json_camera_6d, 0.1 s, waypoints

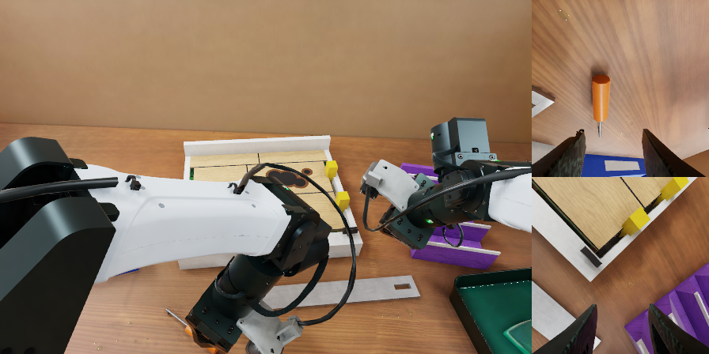R 214 72 618, -21 25 94, 60 -73 33, 45. L -80 217 514, -43 68 59, -41 43 -80, 45. Camera 590, 3 -72 -69
{"right": {"position": [0.214, 0.072, 0.618], "rotation": [-0.772, -0.635, -0.008, 0.598, -0.731, 0.328], "gripper": 0.045}, "left": {"position": [-0.080, 0.217, 0.514], "rotation": [0.801, 0.592, -0.095, -0.413, 0.431, -0.802], "gripper": 0.045}}

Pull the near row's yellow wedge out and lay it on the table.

{"right": {"position": [0.179, 0.047, 0.643], "rotation": [-0.391, -0.917, -0.074, 0.893, -0.398, 0.210], "gripper": 0.044}, "left": {"position": [-0.079, 0.218, 0.521], "rotation": [0.752, 0.649, -0.116, -0.450, 0.377, -0.809], "gripper": 0.044}}
